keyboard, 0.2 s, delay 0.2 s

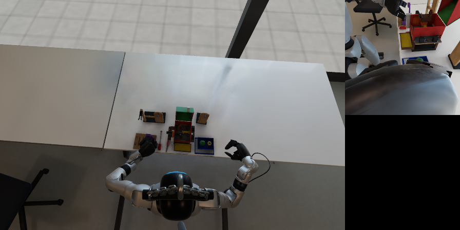R 297 956 203, -86 49 13, 16 2 99, 14, tips -29 72 132, -27 89 124, -56 38 53. L -152 1087 290, -16 73 66, 98 4 19, 19, tips 28 69 127, 29 95 123, 58 42 50. Camera 1137, 0 92 40, 100 0 0

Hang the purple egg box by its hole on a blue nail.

R> z6 L> d2 r7 s6 z9 thumb 0 -1 0 index 0 1 0
